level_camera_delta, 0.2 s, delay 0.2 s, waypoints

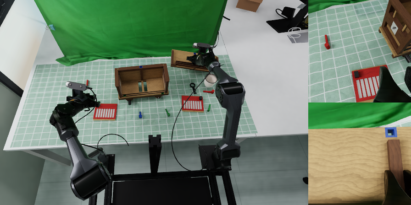R 265 841 760, -4 78 62, 99 11 -8, 14. L -291 712 421, 14 66 73, 98 1 -20, 25. Camera 951, 1 88 48, 100 -1 0

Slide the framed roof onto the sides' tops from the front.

R457373503521503528486 L500500500500501499501
